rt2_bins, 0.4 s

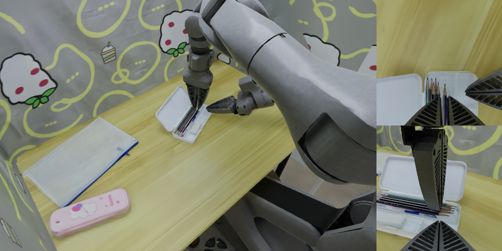R 525 -31 27, 70 55 -46, 62 -79 0, 0. L 560 6 42, 0 0 -100, -91 -42 0, 9. Camera 8 511 722, 53 -44 -73, -63 -77 1

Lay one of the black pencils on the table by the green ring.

0 128 128 128 128 128 128 255 128 125 117 128 128 128 234
